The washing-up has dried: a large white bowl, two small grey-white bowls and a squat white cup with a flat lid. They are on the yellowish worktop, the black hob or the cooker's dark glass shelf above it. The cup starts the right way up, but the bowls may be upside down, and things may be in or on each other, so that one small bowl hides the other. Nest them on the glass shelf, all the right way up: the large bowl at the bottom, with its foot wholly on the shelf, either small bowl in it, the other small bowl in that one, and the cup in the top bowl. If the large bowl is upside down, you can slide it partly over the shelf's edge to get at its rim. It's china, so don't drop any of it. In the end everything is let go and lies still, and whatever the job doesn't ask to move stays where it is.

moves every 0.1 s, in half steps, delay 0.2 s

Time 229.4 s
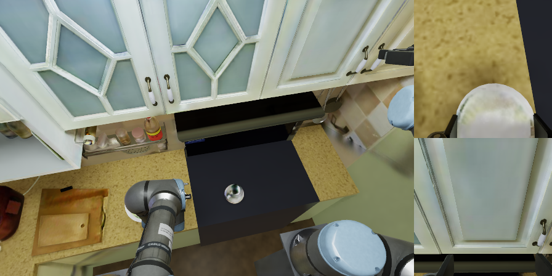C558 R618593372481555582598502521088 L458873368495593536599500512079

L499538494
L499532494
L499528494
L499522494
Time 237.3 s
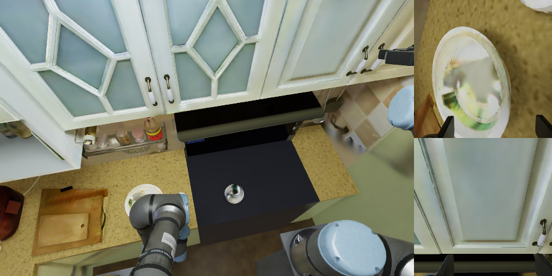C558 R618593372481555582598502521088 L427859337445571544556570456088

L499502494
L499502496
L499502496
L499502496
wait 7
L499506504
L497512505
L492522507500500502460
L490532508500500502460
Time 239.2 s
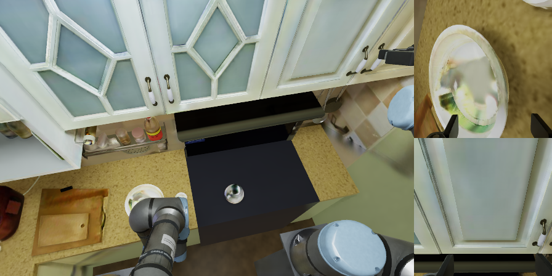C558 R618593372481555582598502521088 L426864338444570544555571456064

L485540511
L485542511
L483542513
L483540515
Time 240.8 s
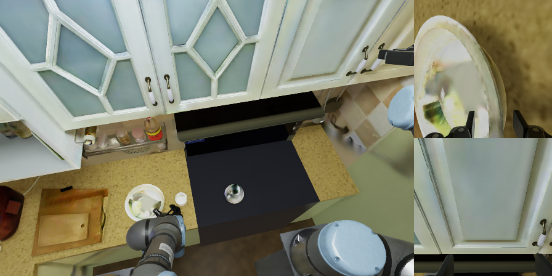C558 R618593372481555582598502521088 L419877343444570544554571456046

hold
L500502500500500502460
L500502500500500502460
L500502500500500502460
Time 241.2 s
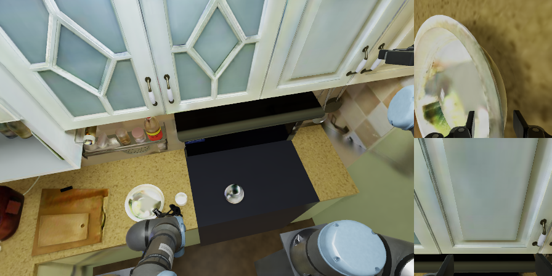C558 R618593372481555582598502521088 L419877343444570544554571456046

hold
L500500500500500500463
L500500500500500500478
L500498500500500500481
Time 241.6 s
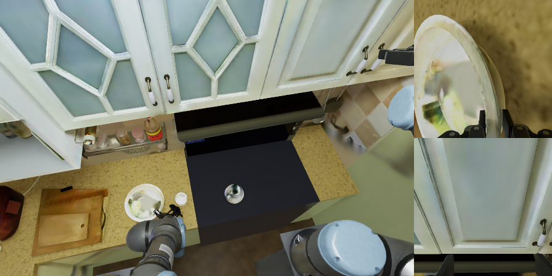C558 R618593372481555582598502521088 L419877343443570544554572456020

L500498500500500500481
L500498502500500500481
hold
hold
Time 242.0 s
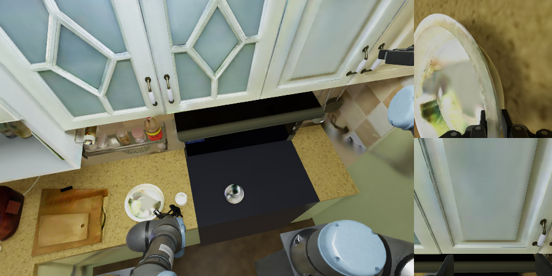C558 R618593372481555582598502521088 L419877343443570544554572456019

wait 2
L499486504
L500474502
L500472502
L500464502
L500460502
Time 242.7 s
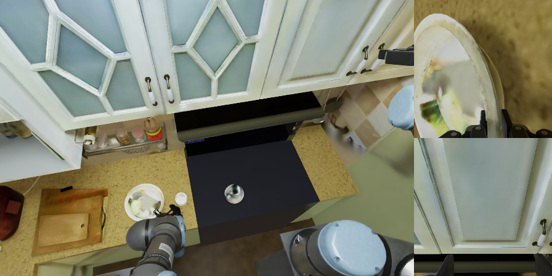C558 R618593372481555582598502521088 L419876343443570543554571456019

L500466502
L500474502
L500482502
L500490500
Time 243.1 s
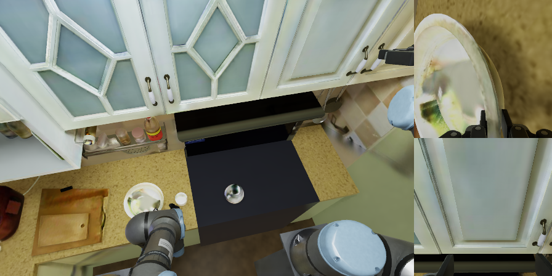C558 R618593372481555582598502521088 L419872343443570543554571456019

L500494500
hold
hold
hold
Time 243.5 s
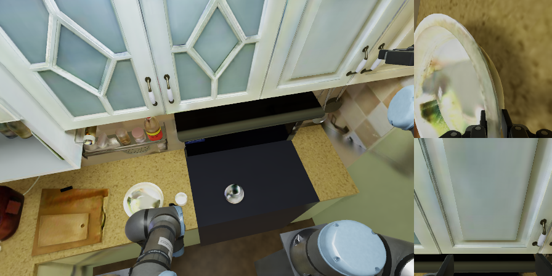C558 R618593372481555582598502521088 L419871343443570543554571456019

L501494506
L505484515
L512468531
L521448547502500502490
L531422566
L542396581503500503490
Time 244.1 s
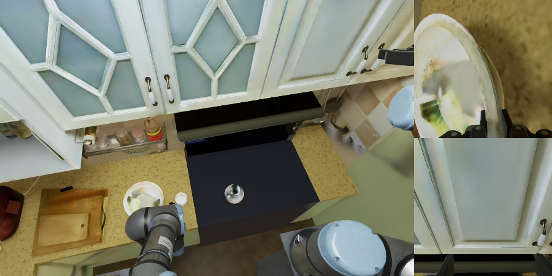C558 R618593372481555582598502521088 L420869345443570544554572456019

L554366591505500503490
L567338596505500503490
L582308595507502504490
L594280587509502504490
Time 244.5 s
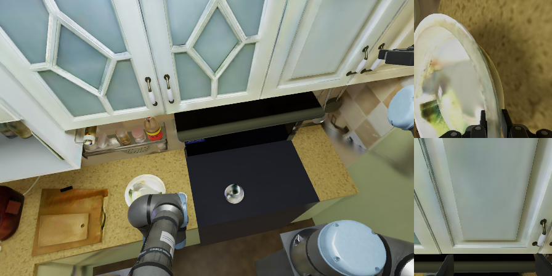C558 R618593372481555582598502521088 L425856355442568545553573457019

L576322563507502504490
L583304550507502504490
L591282536507502504490
L603248524509502506490
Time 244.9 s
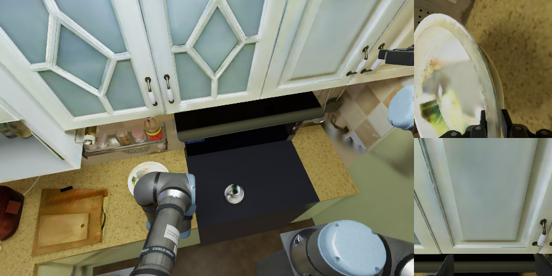C558 R618593372481555582598502521088 L435832365442566547552575459019

L583294514507502504490
L586274498509502504490
L587260478509502504490
L568306478507502504490
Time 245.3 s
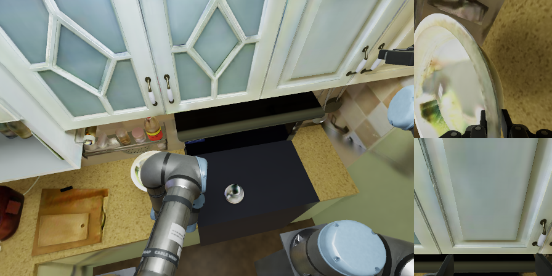C558 R618593372481555582598502521088 L446806368441563550550577461019

L572284460509504504490
L569270443511504504490
L567250424511504504490
L553300436509504504490
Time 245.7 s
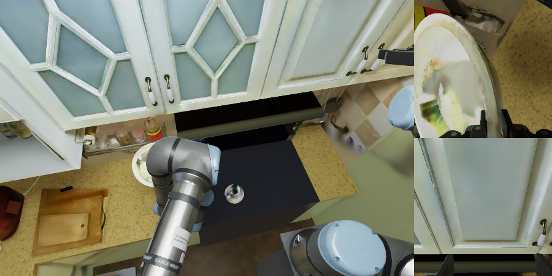C558 R618593372481555582598502521088 L455780365441561553549579463019

L545300424509504504490
L537306414509504504490
L530306406511504504490
L525312403512504503490
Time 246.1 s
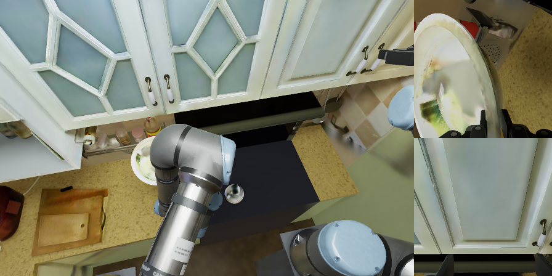C558 R618593372481555582598502521088 L461754356441557556547582466019

L518334408510504502490
L511364421508504502490
L507400440506502501490
L502436460
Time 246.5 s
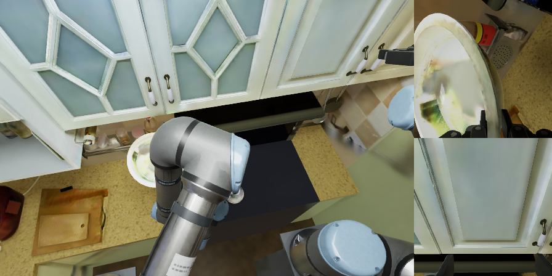C558 R618593372481555582598502521088 L464732345441554560545584469019

L501464476
L501482488
L499492494
L499498496
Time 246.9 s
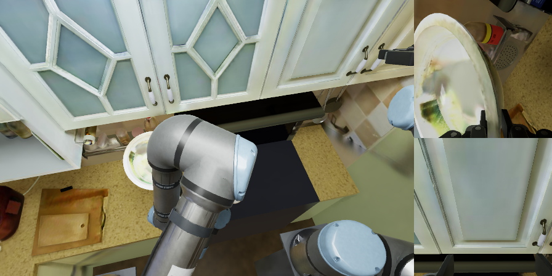C558 R618593372481555582598502521088 L465725341441553561545584470019

L500500498
hold
L506508509498502502490
L527528538492508498490
L554556581486516497490
L590588634478526495490
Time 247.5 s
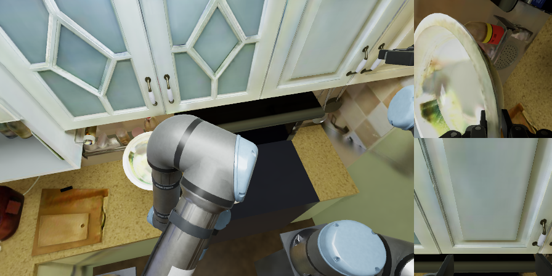C558 R618593372481555582598502521088 L465725341441553561545584470019

L620610683473538494490
L602592657478532495490
L620594687477540495490
L634588715477546495490
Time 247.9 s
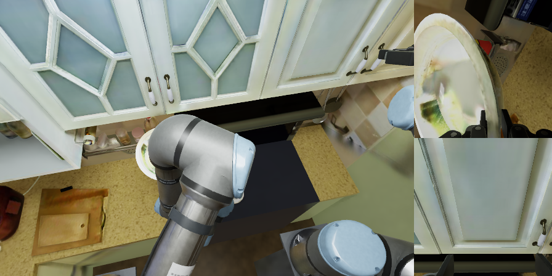C558 R618593372481555582598502521088 L476735357450560563542580458019

L610568677480538496490
L623562702480546496490
L628550715482552496490
L602536673486542497490
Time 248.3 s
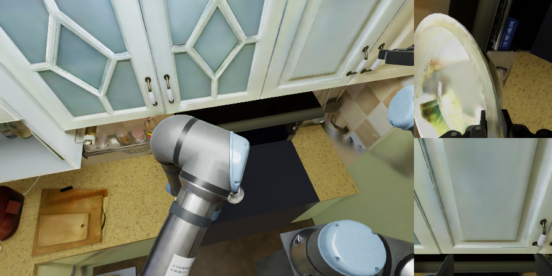C558 R618593372481555582598502521088 L490744380462566565536575445019

L604526682488546499490
L598514672490544500490
L590506662492542500490
L572502632494534499490
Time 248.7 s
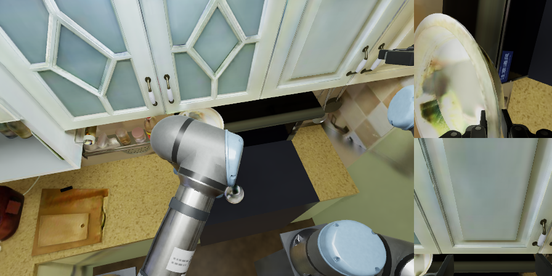C558 R618593372481555582598502521088 L504748402475570567525571435019

L548500590496524499490
L530500553498514500490
L515502528500508500490
L507504514
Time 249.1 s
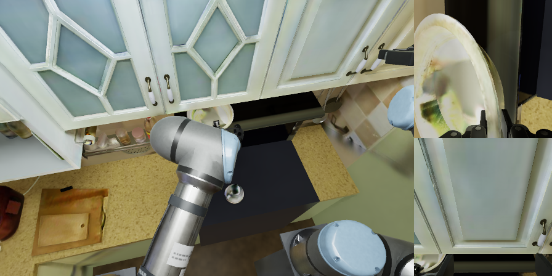C558 R618593372481555582598502521088 L512748417484572568516570430019

L503504507
L501504504
hold
hold
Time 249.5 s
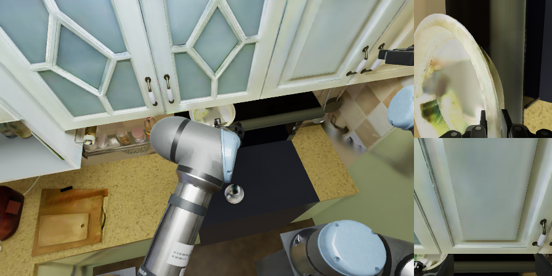C558 R618593372481555582598502521088 L513748419485571568515570430019

hold
L500514502
L500526502
L500526502
L500534502
L500538502
L500540502
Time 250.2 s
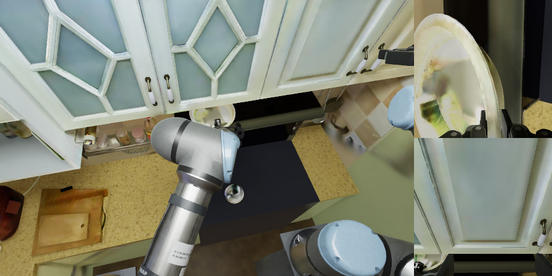C558 R618593372481555582598502521088 L513751419485571568515570430019

L500534502
L500526502
L500518502
L500510500
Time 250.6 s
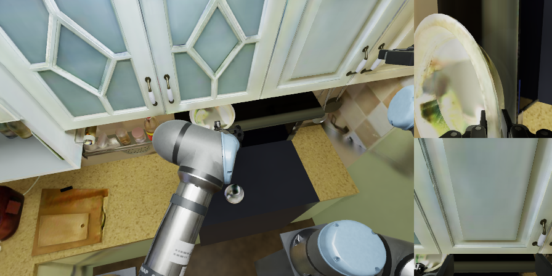C558 R618593372481555582598502521088 L513755419485571568515570430019

L500506500
hold
L500502500502498500526
L500502500502498500526
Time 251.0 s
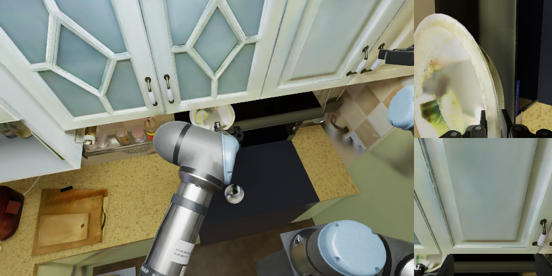C558 R618593372481555582598502521088 L513756419485571568515570430019

L500500500502498500526
L500500500500500500526
L502500498500500500525
L503504497498500500508
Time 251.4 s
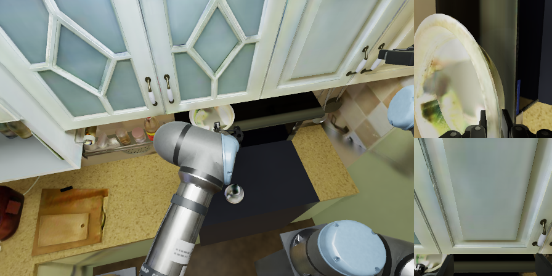C558 R618593372481555582598502521088 L512756420485571569515571431037

L503504497
L503504497
L501504496
L501502496
L500502498
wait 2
L502492490
L504484482
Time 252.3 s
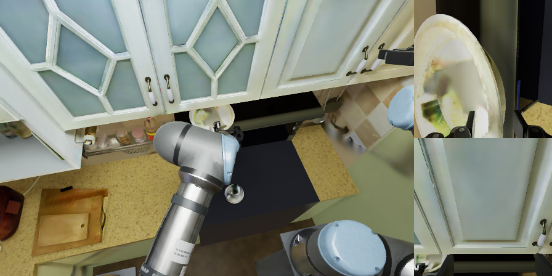C558 R618593372481555582598502521088 L512756419485571569516570431045

L504482480
L507476475
L508472473
L509468469
L509466467
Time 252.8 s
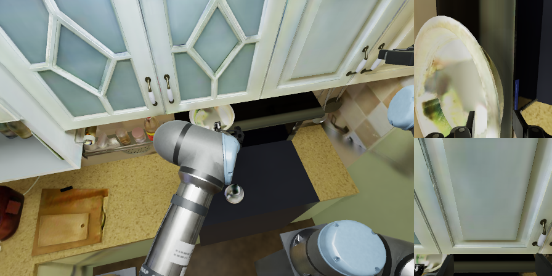C558 R618593372481555582598502521088 L513754417485571568516570430045

L506470471
L506468471
L507468469
L505474475
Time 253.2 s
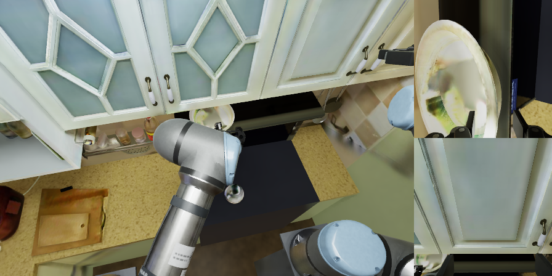C558 R618593372481555582598502521088 L514750414485571568516570430045

L504480480
L503488488
L502492492
L501496496
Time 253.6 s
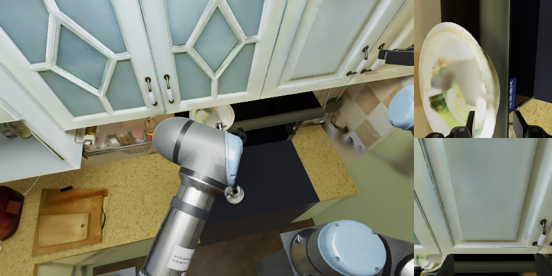C558 R618593372481555582598502521088 L514748411485571568516570430045

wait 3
L498498498
L488496497494504499500
L475492493486508497500
L456490487477514493500
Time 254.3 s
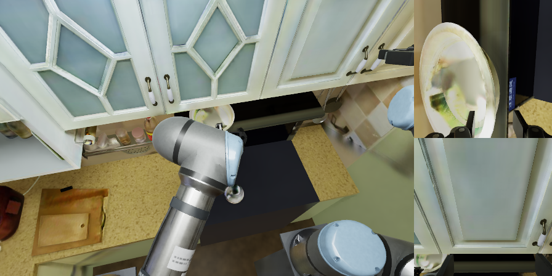C558 R618593372481555582598502521088 L514747410485571568516570430045

L436484476466518489500
L423476459459524483500
L411466438452528475500
L406452413449530469500
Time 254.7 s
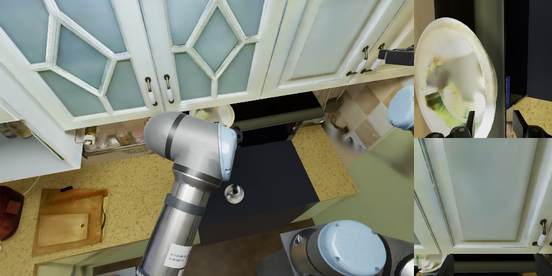C558 R618593372481555582598502521088 L509746409491578561513562423045

L408436386447532460500
L415418363449532450500
L425398343453530441500
L439378327459526434500
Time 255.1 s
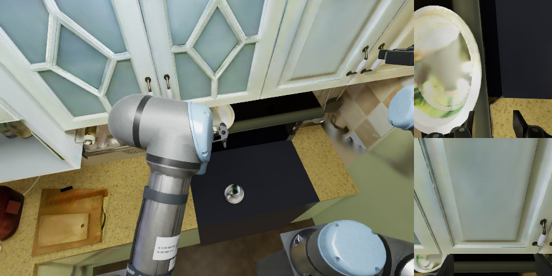C558 R618593372481555582598502521088 L498740398509590543509542410045

L454360321466522427500
L469346320475516423500
L483338329484512421500
L495334341490506422500
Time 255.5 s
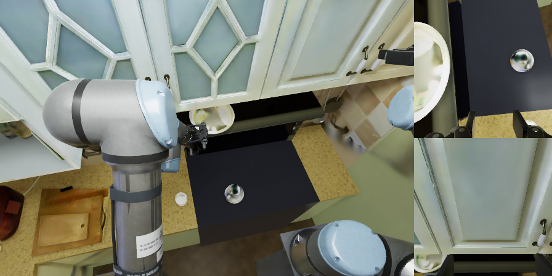C558 R618593372481555582598502521088 L490725378538589525508524403045

L501336359497500426500
L507346381502496433500
L506364403504494442500
L508388426506492452500
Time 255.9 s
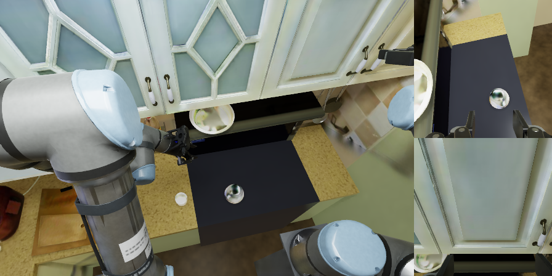C558 R618593372481555582598502521088 L490706359564574520512517402045

L505416448505494466500
L503446468505496478500
L502468482503498488500
L500484490501498494500
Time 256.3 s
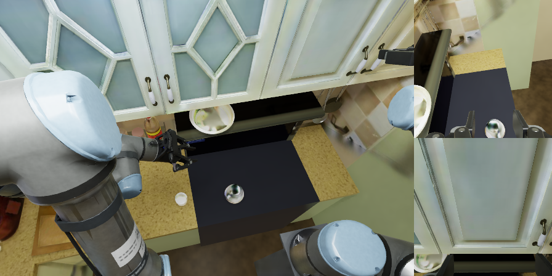C558 R618593372481555582598502521088 L491693351576560524518516403045

L499492496
hold
hold
hold
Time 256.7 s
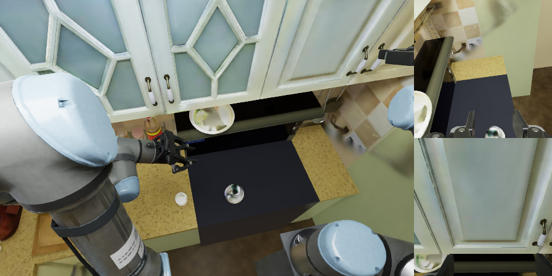C558 R618593372481555582598502521088 L491691350578558525518516403045

hold
R499510506498498500500
R495538523492496500500
R485584550484490501500
R474640576475482503500
R459700598464476505500
R443758606454468505500
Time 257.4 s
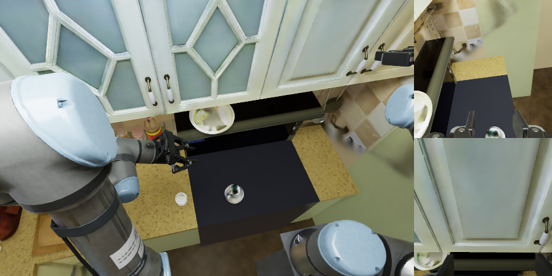C558 R617599376479558579597503524088 L491691350578558525519516403045

R450716583462474504500
R437750575458470503500
R424782557454466505500
R436732542462472504500
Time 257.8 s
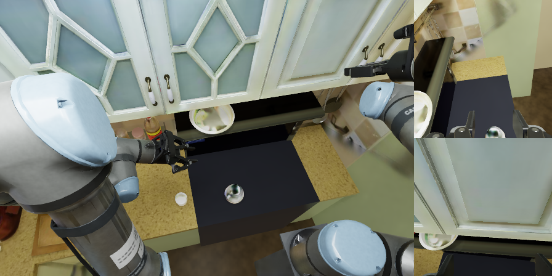C558 R611626388470570565594509534088 L491691350578558525519516403045

R421768524456468505500
R441700510469476504500
R426736492462472504500
R416764472458470505500
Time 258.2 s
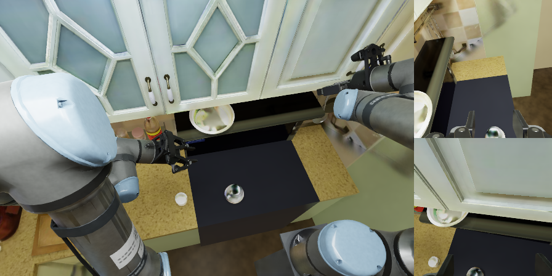C558 R603656393461579548589518543088 L491691350578558525519516403045

R431716471464474505500
R425734451460472506500
R426730433460472506500
R427726421462472506500
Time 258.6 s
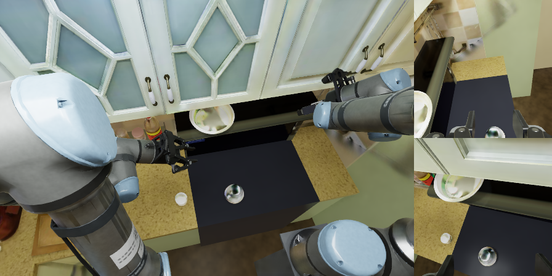C558 R594684390455584531583526549088 L491691350578558525519516403045

R434702418466476505500
R449656430472482504500
R466602450481488502500
R480560469489492502500
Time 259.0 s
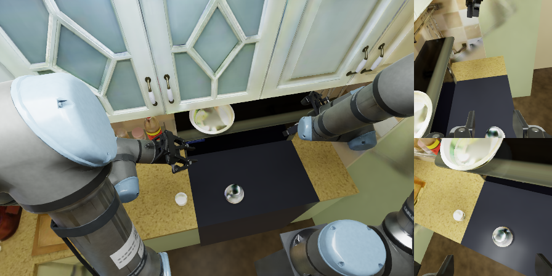C558 R586710382451586512577536553088 L491691350578558525519516403045

R489532483494496501500
R494516491
R497508495
R498504498
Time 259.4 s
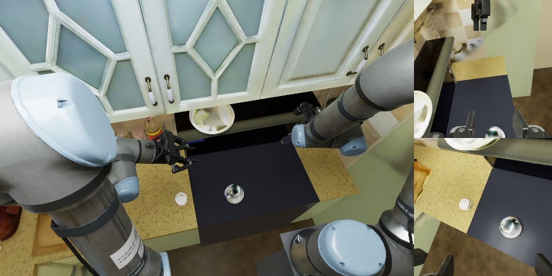C558 R584717378450586507575539553088 L490691350578558525519516403045

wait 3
R498506502
R493524515498498498500
R483550531497496495500
R472584553496494489500
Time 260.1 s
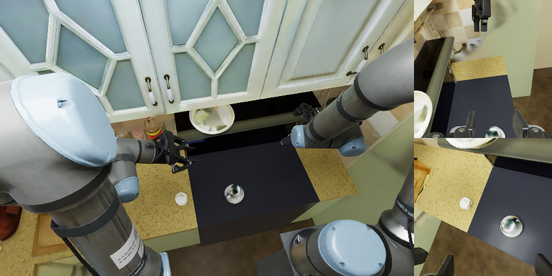C558 R583718378450587506575539553088 L491691350578558525519516403045

R458622571495490485500
R443662584494488480500
R430702589495486476500
R416740586494484472500
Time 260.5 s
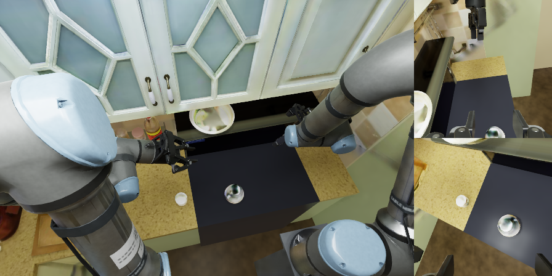C558 R580728385454589503575537555088 L491691350578558525519516403045

R431696565496488479500
R423720555497488475500
R416744539498486473500
R433698527498488479500
